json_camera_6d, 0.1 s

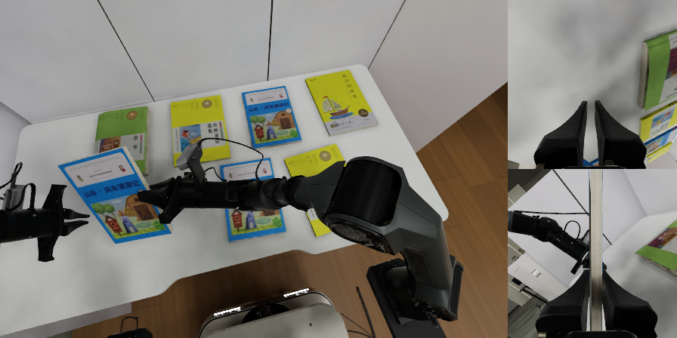R -231 53 516, -100 -1 4, 4 -47 88, 12. L -425 124 596, 21 11 97, 10 -99 9, 9. Camera 664, 0 -40 -92
{"right": {"position": [-0.231, 0.053, 0.516], "rotation": [-0.015, -0.885, -0.466, 0.040, -0.466, 0.884], "gripper": 0.012}, "left": {"position": [-0.425, 0.124, 0.596], "rotation": [-0.972, -0.083, 0.218, 0.105, -0.990, 0.093], "gripper": 0.009}}

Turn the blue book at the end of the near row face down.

{"right": {"position": [-0.231, 0.054, 0.507], "rotation": [-0.008, -0.582, -0.813, -0.095, -0.809, 0.580], "gripper": 0.000}, "left": {"position": [-0.443, 0.107, 0.596], "rotation": [-0.980, -0.048, 0.194, 0.063, -0.995, 0.071], "gripper": 0.027}}
